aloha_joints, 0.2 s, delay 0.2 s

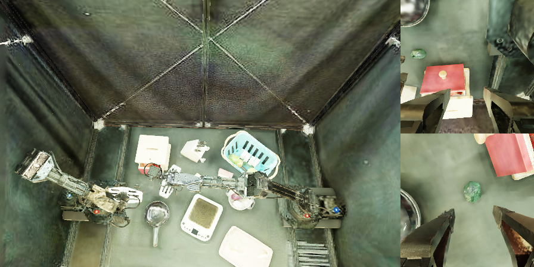R joints -6 52 -45 -7 60 18, 88 174 67, 14 36 -92, 93 -36 0, 50. L joints -22 -33 52 26 86 66, 46 318 165, 50 4 -86, 5 100 7, 46. Camera -210 6 1259, 43 1 -90, 3 -100 0
[-0.390, -0.569, 0.902, 0.459, 1.495, 1.146, 0.73, -0.106, 0.910, -0.789, -0.128, 1.052, 0.306, 0.80]

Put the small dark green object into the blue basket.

[-0.390, -0.569, 0.902, 0.459, 1.495, 1.146, 0.73, -0.115, 1.038, -0.940, -0.119, 1.053, 0.287, 0.79]
